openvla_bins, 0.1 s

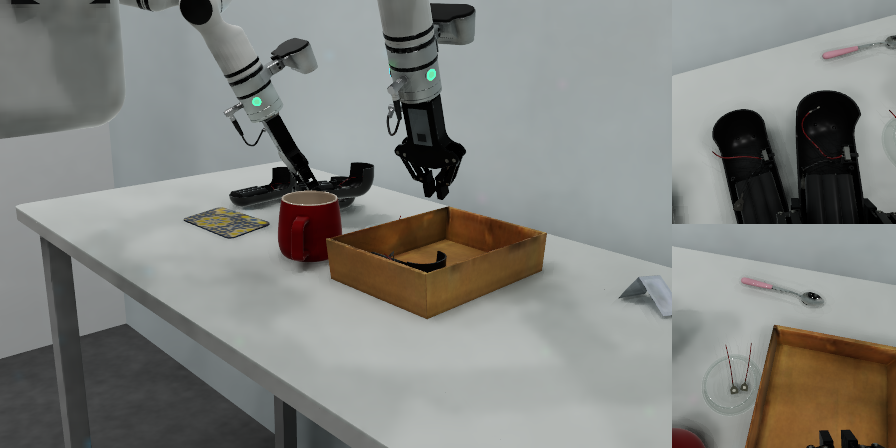R 130 -46 986, 21 80 56, 81 17 -56, 12. L -42 -57 1215, 45 80 41, 32 28 -90, 56. Camera 362, 0 -96 -29

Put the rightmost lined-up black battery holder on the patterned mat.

128 128 128 128 128 128 43 122 127 126 128 142 131 165
